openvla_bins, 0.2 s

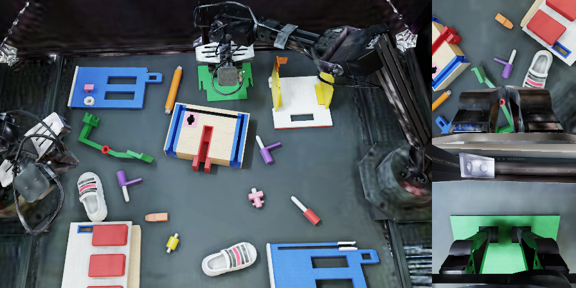R 24 -211 985, 1 38 92, 100 -6 2, 37. L -287 38 686, 39 34 85, -72 69 5, 0. Camera 837, -1 -39 -92

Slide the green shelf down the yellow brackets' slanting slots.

128 128 128 128 128 128 138 128 128 128 127 128 128 0
